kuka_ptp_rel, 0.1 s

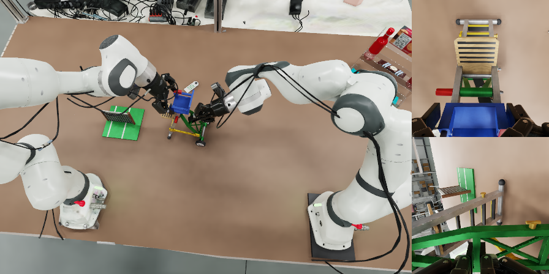R joints 26 34 28 -114 92 143 -42, 329 90 132, -26 85 -46, -6 -49 -87, 11. L joints -58 -15 17 -146 -35 143 -98, 333 152 251, -6 -49 -87, 99 -12 0, 88. Camera -186 -4 1162, 39 2 -92, 8 -100 1

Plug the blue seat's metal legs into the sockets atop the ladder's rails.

R: GRIP(0.5)
L: PTP_REL {A1 0.65, A2 -1.26, A3 0.37, A4 0.34, A5 1.86, A6 -1.57, A7 -0.04}
